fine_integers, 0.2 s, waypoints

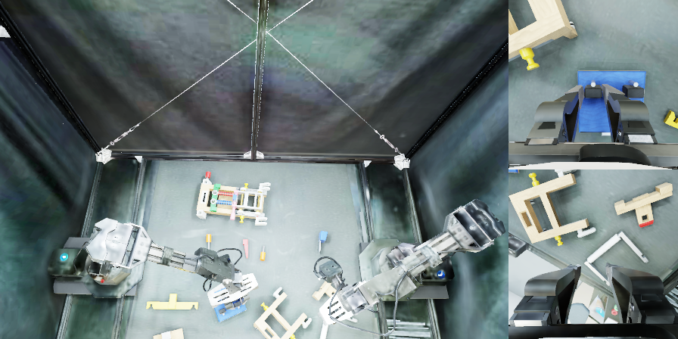R -149 -223 183, -11 17 -98, 46 -87 -20, 29. L -118 47 44, -25 -11 -96, -40 91 0, 22. Camera -215 28 1236, 44 -2 -90, 1 -100 3
-14861,-22263,18318,-28593,-7139,924,2853,-11836,4695,4392,5926,-28048,790,2187

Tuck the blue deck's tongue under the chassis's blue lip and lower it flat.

-14864,-22260,18324,-28592,-7136,940,2858,-11823,4733,5857,5894,-28060,710,760
